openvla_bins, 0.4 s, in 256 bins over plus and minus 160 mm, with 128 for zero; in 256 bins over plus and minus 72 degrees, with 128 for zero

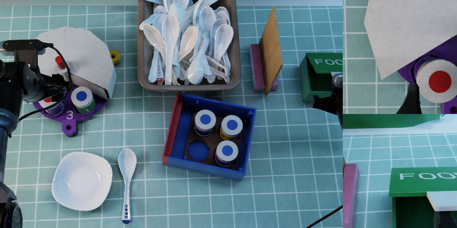R 363 -68 990, 6 -65 76, 100 5 -3, 17. L -273 -51 984, -1 4 100, 100 -3 2, 59. Camera 1034, 0 -33 -94

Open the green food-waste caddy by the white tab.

129 76 119 122 128 127 44 128 128 128 128 128 128 153
